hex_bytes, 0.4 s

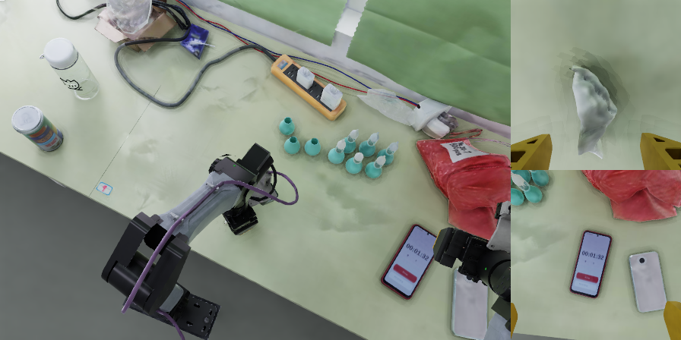R 378 757 115, 14 89 43, 94 2 -35, 93. L -47 1012 243, -3 100 -3, 50 -1 -87, 55. Camera 1049, 0 94 33, 100 0 0

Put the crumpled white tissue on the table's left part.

8008008008008008000007B88248AD7F47BC805691
